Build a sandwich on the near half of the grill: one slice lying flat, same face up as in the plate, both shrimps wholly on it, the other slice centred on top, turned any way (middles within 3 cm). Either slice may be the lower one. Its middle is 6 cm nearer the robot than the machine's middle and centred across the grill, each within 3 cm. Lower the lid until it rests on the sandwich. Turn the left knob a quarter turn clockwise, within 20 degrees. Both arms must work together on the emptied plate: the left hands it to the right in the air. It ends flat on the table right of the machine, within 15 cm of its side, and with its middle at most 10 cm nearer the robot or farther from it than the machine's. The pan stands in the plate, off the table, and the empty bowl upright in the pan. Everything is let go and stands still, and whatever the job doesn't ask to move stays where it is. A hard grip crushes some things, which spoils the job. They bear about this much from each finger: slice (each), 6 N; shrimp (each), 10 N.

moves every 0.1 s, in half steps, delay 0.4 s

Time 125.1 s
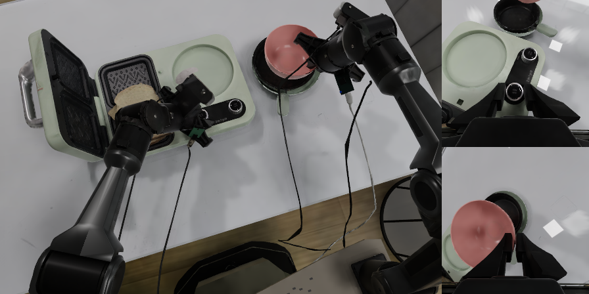C574 R549659348494594534585522452005 L486671321546583532557501418032

R500490515510502501497 L504494499498502491518
R500474513510502501497 L504496499498502491518
R501468511512500501497 L504496499498502491514
R501466511512500501497 L513496498496502491500
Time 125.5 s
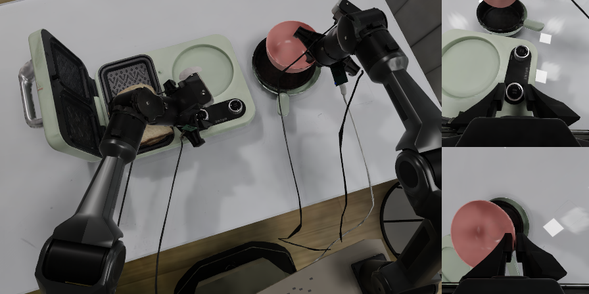C574 R551667353496595532584521449005 L486671321549583526545501411032

R501464511512500501497 L520496495496504491500
R499464510512500501497 L518498495497502495500
R500466508510500501497 L514500496
R500474506508500500497 L509500496
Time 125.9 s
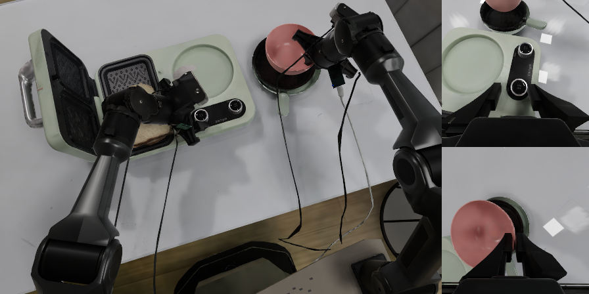C574 R551668353496595532583521449005 L484671322550582526546500411048

R499484504 L507500498
R499492504 L502486499
L501474498
L501470498
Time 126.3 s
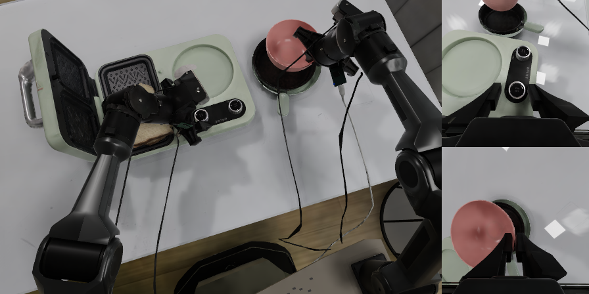C574 R551665354495593536584523450005 L486671321552582525545499411048

L498470499
L496472499
L496472499
L496472499
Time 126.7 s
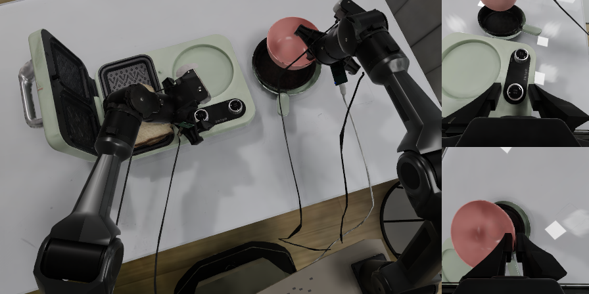C574 R551664354496593536583523450005 L486669321553581524545497411048

L496470501
L496470501
L496476501
L496482501
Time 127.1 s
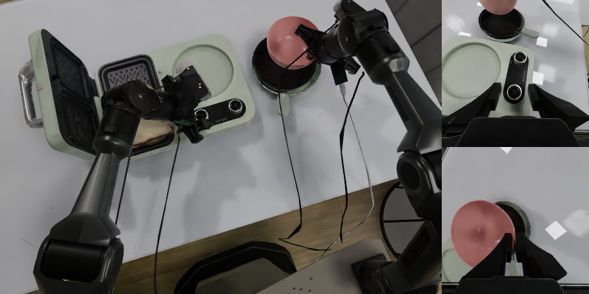C574 R551664354496593537583524450005 L487666321553581523545496411048

L496484501
L496486501
L496486501
L496488501
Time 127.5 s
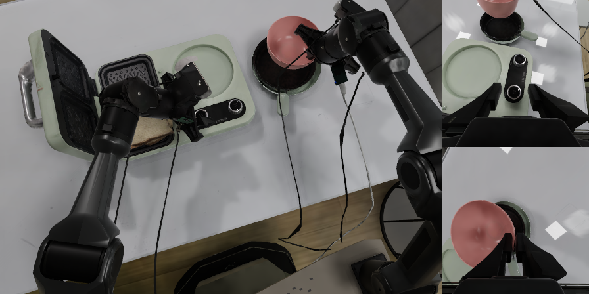C574 R551664354495593537583524450005 L487664321553581523545496411048

L498494501
hold
hold
hold
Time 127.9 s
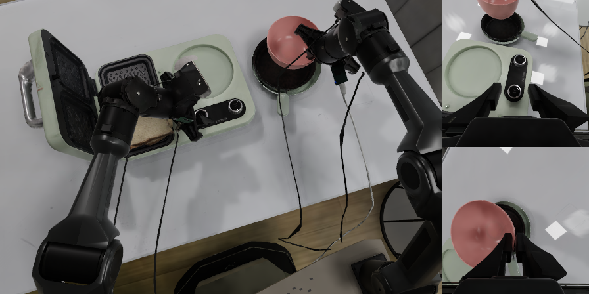C574 R551664354495593537583524450005 L486663321553582524545498411048

R496516499498500499497 L486472498504492501500
R494530498 L473446494508482502500
R494536498496500499497 L470442495508480502500
R495548496492500498497 L466438496510474503500
R495554494490500497497 L462438493510470503500
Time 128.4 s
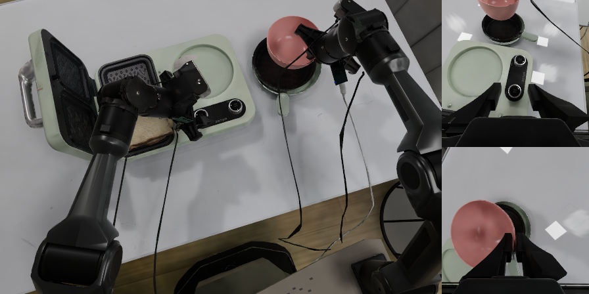C574 R551664354495593537583524450005 L486661321552582525545498411048

R496548493492500498497 L464450496510472503500
R498542493494500498497 L461446497512470503500
R500536494 L457442496514468502500
R502532494 L461452499512470501500
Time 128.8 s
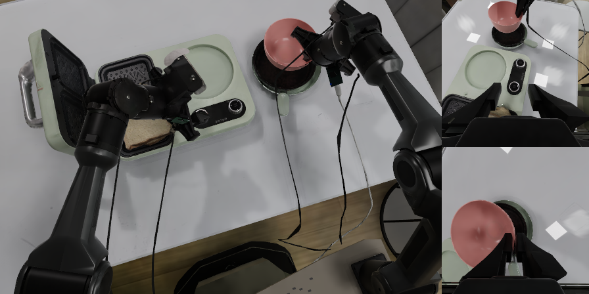C574 R549668355496593536583523450005 L482649318548581534555503416048

R502530494 L456448500515468500500
R502528494 L452446499516464501500
R502524494 L458460502515470500500
R502520494 L457462504516470501505
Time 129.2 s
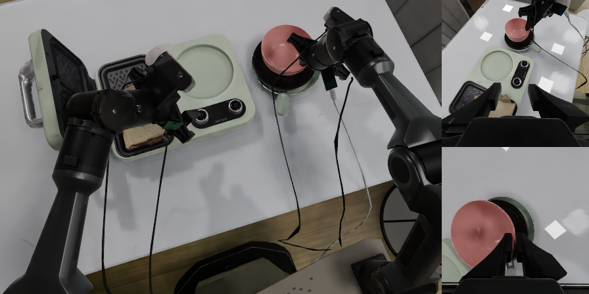C574 R549673355496593535584523450005 L478637315541579545566508426048

R502516492 L455462506517468499505
R502514492494500498519 L449458504520464497500
R502514492494500498519 L445454503522462496500
R502514492494500498512 L439456501524460495500
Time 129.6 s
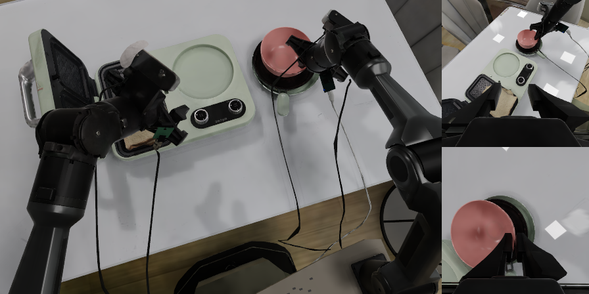C574 R549675355496593535584523450005 L473627312534576556577512437050

R502512492 L437458501524458495500
R504490487 L433462501525458493500
R504470480 L431466501528458491500
R505450474498500499505 L427476500528458491500
